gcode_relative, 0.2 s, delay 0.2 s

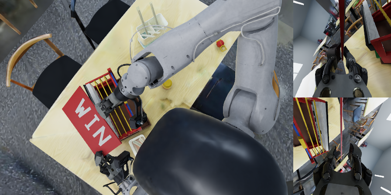R 370 15 366, 25 67 -70, 14 69 71, 40. L 308 168 225, 99 -13 -8, -14 -69 -71, 5. Camera 196 -3 1179, 10 -13 -99, -80 -60 0

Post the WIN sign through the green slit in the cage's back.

T1 G91 G1 X0.0 Y0.0 Z0.0 A0.0 B0.0 C0.0 S39.7
T2 G91 G1 X0.1 Y0.1 Z-0.6 A0.0 B0.0 C0.0 S0.0
